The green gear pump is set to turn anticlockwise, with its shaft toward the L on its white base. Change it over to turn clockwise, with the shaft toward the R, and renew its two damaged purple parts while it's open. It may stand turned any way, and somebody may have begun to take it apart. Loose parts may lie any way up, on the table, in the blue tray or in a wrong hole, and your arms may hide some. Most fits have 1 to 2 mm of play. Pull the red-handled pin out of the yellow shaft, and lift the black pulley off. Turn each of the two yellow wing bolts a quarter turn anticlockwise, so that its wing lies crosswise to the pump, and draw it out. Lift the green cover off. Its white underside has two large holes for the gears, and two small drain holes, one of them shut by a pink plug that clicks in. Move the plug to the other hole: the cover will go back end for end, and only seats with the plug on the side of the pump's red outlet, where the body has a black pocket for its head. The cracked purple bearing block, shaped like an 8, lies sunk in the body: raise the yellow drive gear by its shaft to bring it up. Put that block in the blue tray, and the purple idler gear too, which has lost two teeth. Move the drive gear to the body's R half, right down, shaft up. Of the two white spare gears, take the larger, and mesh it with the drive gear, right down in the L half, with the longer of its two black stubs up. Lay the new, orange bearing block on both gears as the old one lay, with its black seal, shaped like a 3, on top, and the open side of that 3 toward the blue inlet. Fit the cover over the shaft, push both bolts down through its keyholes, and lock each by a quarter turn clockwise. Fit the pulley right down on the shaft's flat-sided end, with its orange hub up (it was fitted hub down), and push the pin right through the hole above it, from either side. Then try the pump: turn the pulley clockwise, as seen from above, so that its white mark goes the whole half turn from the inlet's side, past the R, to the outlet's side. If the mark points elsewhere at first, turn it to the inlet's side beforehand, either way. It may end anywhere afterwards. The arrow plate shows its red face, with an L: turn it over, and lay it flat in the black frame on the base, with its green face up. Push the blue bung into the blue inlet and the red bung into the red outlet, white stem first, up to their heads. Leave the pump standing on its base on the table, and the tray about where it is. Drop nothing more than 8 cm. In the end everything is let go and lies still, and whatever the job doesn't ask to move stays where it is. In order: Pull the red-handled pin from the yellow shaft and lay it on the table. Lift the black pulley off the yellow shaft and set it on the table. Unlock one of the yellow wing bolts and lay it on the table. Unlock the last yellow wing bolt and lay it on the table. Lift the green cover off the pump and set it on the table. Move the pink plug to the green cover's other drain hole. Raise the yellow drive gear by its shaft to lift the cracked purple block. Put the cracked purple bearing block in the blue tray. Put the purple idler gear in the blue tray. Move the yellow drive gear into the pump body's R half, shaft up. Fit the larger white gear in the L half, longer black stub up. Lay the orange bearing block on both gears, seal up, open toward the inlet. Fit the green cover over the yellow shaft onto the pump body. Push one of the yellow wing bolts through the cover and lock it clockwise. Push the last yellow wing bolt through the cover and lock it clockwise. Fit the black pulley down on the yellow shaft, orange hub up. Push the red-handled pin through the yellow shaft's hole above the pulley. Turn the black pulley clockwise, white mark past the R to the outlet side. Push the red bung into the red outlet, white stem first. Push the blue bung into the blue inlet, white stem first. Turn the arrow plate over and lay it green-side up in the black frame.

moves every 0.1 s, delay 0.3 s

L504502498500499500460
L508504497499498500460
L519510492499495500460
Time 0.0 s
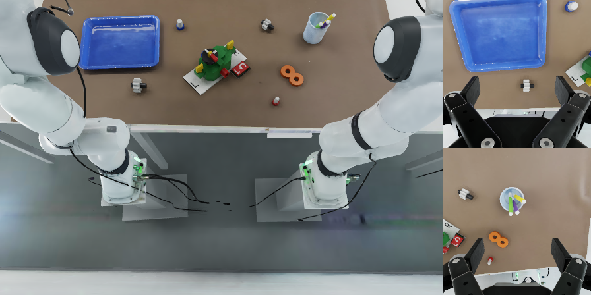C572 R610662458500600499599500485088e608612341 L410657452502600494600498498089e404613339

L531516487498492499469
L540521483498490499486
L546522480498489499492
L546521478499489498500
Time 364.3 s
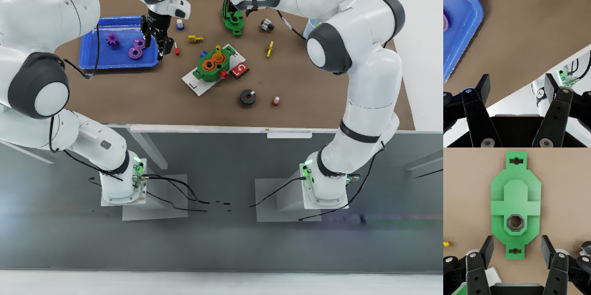C572 R523734476478596519596518523066e579627361 L444704403468591473566501425068e405611323

R495501503 L503500499
R496501502 L503500499
R496501502 L503500499
R496501501 L503500499
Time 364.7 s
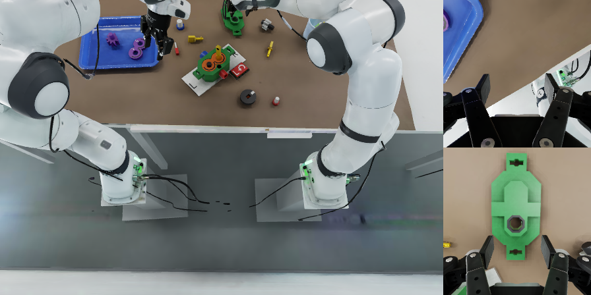C572 R523734476478596520596518523066e579627361 L444704403468591473566501425068e405611323

R496501501 L503500499
R496501501 L503500499
R496501501 L503500499
R496501501 L502500500
R497501501
hold
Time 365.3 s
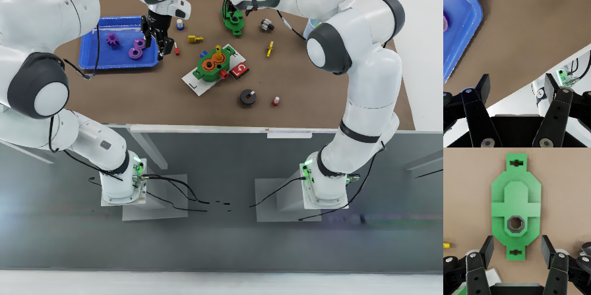C572 R523734476478595520596518522066e579628361 L444704403468591473566501425068e405611323

hold
hold
hold
R499505500
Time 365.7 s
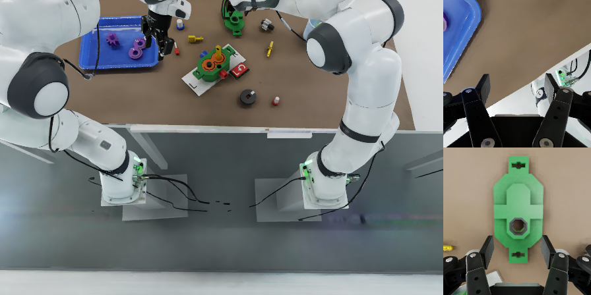C572 R522734477477595521596519522066e578628362 L444704403469591473566500425068e405611323

R498510501
R497517502
R496520503
R496520504
R497515504
R497511505
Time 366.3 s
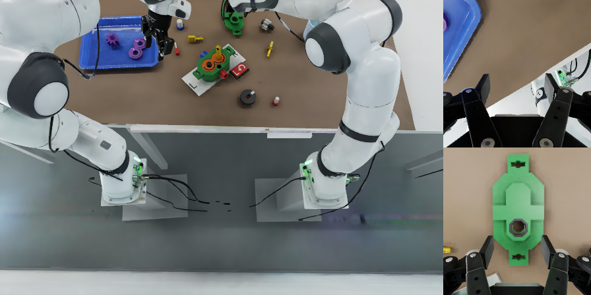C572 R521737477477595521596519521066e578629363 L445704403469591473566500425068e405611323

R496507506
R496506506
R496505506
R496506506
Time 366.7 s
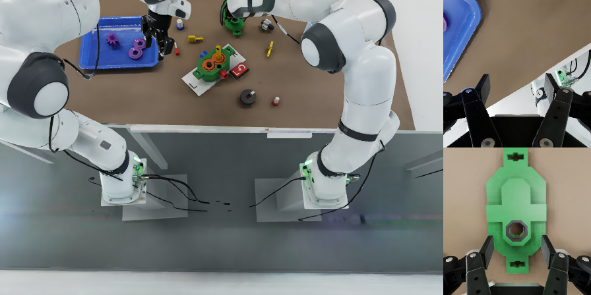C572 R521742477477595521596519520066e576631364 L445704403469591473566500425068e405611323

R495507506
R496505506
R496503506
R497500505
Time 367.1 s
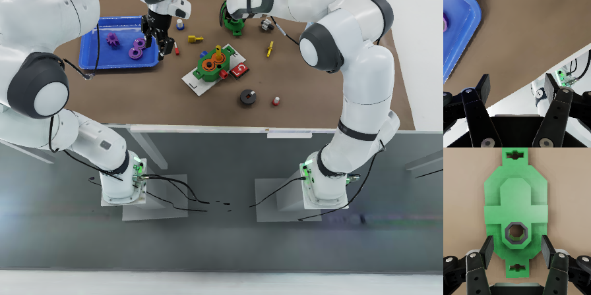C572 R520744477477595521596519519066e576632365 L445704403469591473566500425068e405611323

R497499505
R498498504
R498499504
R498499504
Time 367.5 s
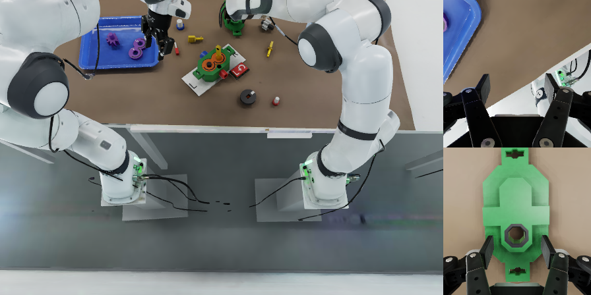C572 R520745478477595521596519519066e575633366 L445704403469591473566500425068e405611323

R498499504
R498499504
R497499504
R498499503
R498500502
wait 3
R500500501499498499460
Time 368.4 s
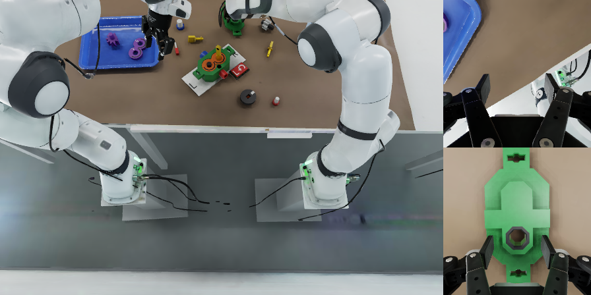C572 R520745478477595521596519520066e575633366 L445704403469591473566500425068e405611324

R500500501499499499460
R500500500499499499460
R501501499499499499460
R501501498499499499460
R501501498499499499460
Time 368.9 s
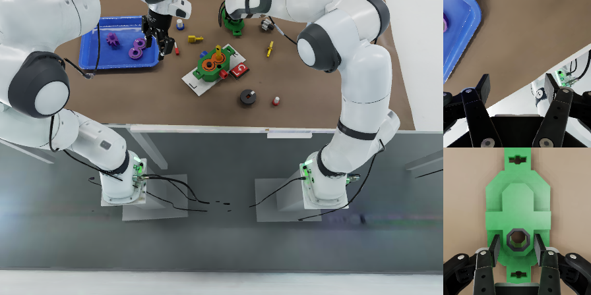C572 R519745479477595522596519521041e575633366 L445704403469591473566500425068e405611324

R501501498499499499460
R501501498
R501501498
R501501498
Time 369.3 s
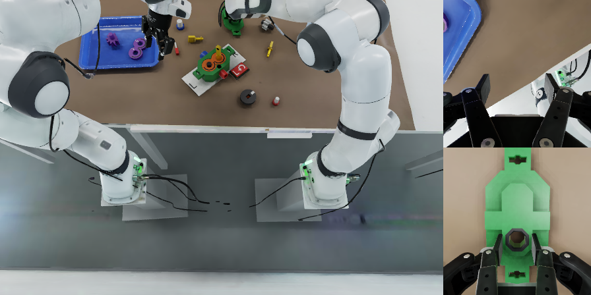C572 R519745479477595522596519521041e575633366 L445704403469591473566500425068e405611324

R501501498
R501501498
hold
hold
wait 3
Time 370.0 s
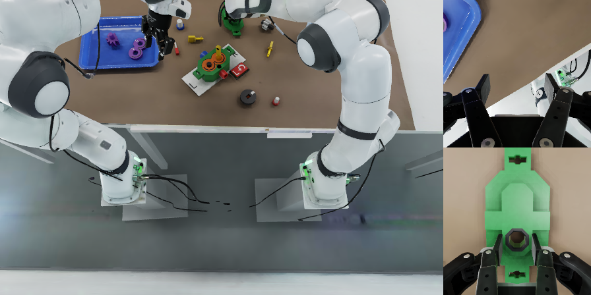C572 R519745479477595521596519521041e575633366 L445704403469591472566500425068e405611324

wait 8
R500495500
R500490500
R498480496500495500490
R496469492501491500490
R494463486503484501490
R492457480504479501490
R491456475504475502490
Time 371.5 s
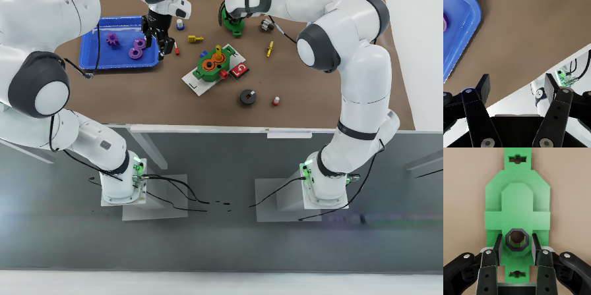C572 R519744478478596519596518523041e575633366 L445704403469591472567500425068e405611324

R492458470504473502490
R494460468504473502490
R495462468504473502490
R496463468504473502490
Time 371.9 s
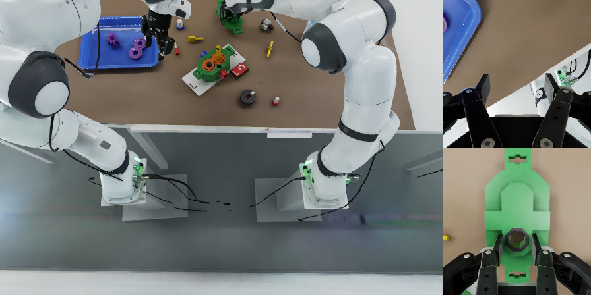C572 R516737474475596515587516546041e578629363 L445704403469591472567500425068e405611324

R496463468504472502490
R496464469504472502490
R496464469505473502490
R495465469505473502490
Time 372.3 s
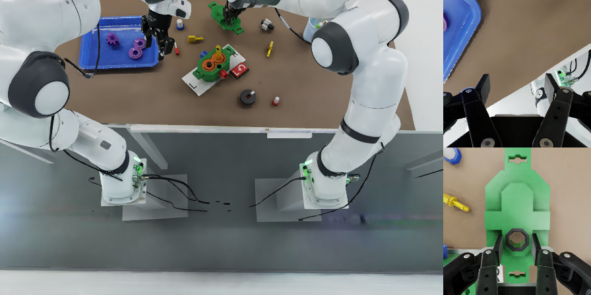C572 R513730466472595509571514569041e581625359 L445704403469591472567500425068e405611324

R495466469505473502490
R496467469505473502490
R496467470505473502490
R497468470505473501490
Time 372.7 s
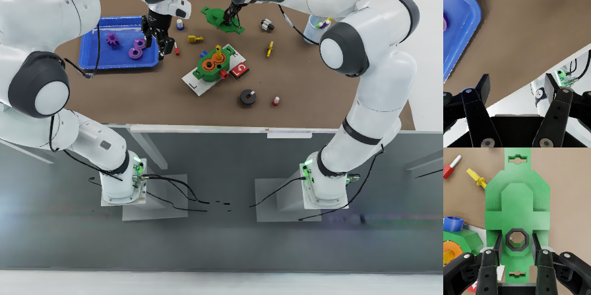C572 R511724458470595503549513586041e584622356 L445704403469591472567500425068e405611324

R497468470505472501490
R497469470505472501490
R496469471505473502490
R496469472505473502490
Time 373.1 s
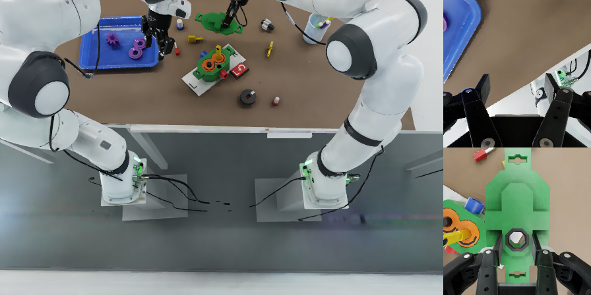C572 R509719452470595498526511596041e586620353 L445704403469591472567500425068e405611324

R496470472505473502490
R496470473505473501490
R495470474505473501490
R494471474505472502490
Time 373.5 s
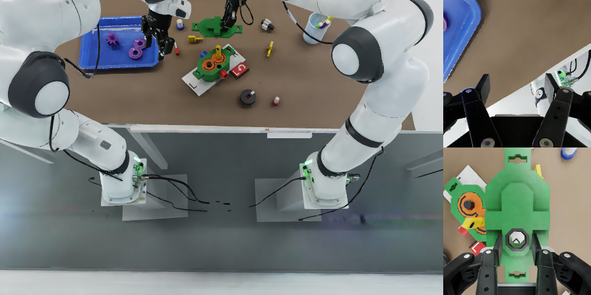C572 R506714442472596491495508600041e587618350 L445704403469591472567500425068e405611324

R493471475505472502490
R493472476505472502490
R493472476505473502490
R493474477505474502490
